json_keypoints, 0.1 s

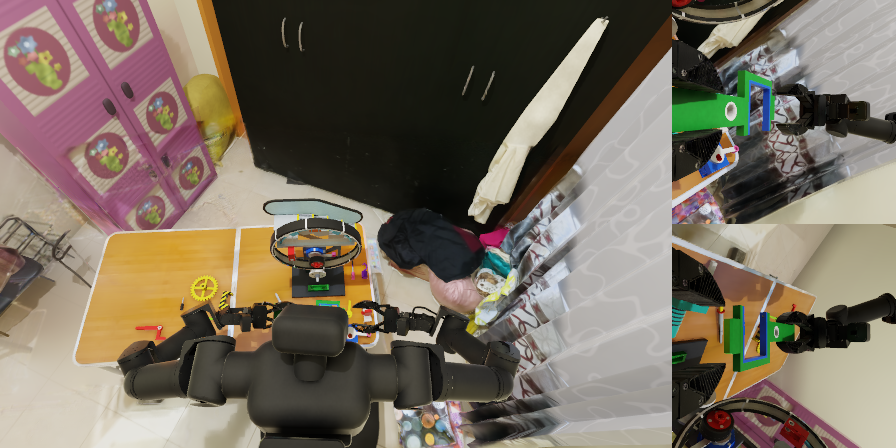R 269 -126 226, 15 96 -23, 87 -1 49, 57. L 269 84 221, 11 -97 -22, -87 2 -50, 36. Camera -142 -42 1521, 52 -1 -85, 2 -100 2
{"right": {"points": [250.7, -241.1, 254.6, 235.1, -125.2, 207.4, 302.1, -126.4, 245.4]}, "left": {"points": [255.3, 199.9, 247.6, 244.5, 84.1, 206.9, 292.8, 83.2, 234.7]}}

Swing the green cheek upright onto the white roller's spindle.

{"right": {"points": [253.5, -222.6, 251.8, 237.9, -106.6, 205.2, 304.8, -107.9, 243.3]}, "left": {"points": [255.1, 199.9, 247.5, 260.0, 83.8, 215.8, 277.3, 83.5, 225.8]}}
